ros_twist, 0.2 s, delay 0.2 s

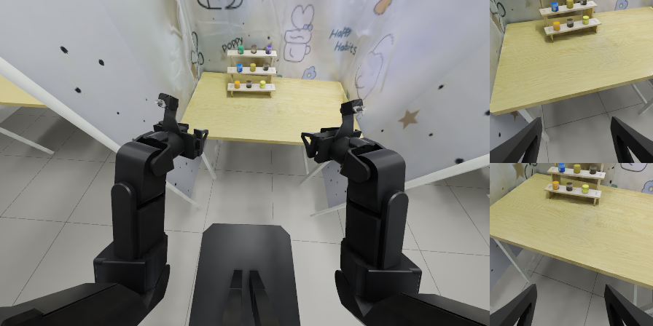R 485 -169 271, 85 26 -45, 30 -96 0, 60. L 486 170 270, 85 -26 -45, -29 -96 -1, 60. Base. Camera 218 26 573, 48 0 -88, 3 -100 1

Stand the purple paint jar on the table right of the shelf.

right_twist: {linear: {x: 0.000, y: 0.000, z: 0.000}, angular: {x: 0.00, y: 0.00, z: 0.00}}
right_gripper: {position: 0.059}
left_twist: {linear: {x: 0.000, y: 0.000, z: 0.000}, angular: {x: 0.00, y: 0.00, z: 0.00}}
left_gripper: {position: 0.060}
cmd_vel: {linear: {x: 0.047, y: -0.018}, angular: {z: 0.02}}
